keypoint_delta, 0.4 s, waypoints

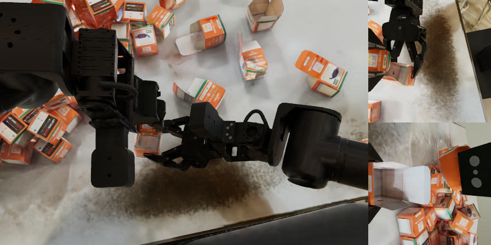R -62 765 175, -91 42 8, 14 13 98, 47. L -61 631 179, 19 98 -2, -98 19 -2, 28. Camera 828, 0 96 28, 100 0 0

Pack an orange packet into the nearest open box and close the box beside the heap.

R489504505505503534490490449 L497514498531495502476505500
